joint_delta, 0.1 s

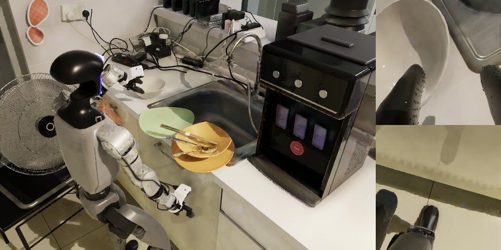R joints -17 -9 -6 79 -6 -4 4, 249 -186 -275, 56 -2 -83, 7 -99 7, 77. L joints -44 35 -5 1 29 59 -65, 417 216 108, 75 -15 -64, -52 -72 -45, 43. Camera -443 -793 784, 63 54 -56, 65 -76 0

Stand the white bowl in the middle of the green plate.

L496484504536495468526502
